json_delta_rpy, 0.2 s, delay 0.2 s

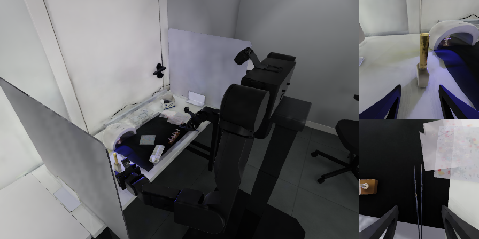R 413 -137 16, 61 11 -79, 18 -98 0, 61. L 457 366 47, 96 -18 -22, -18 -98 0, 54. Camera -128 712 760, 48 -67 -56, -81 -58 0

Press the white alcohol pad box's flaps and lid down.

{"right": {"grip": 1.00}}
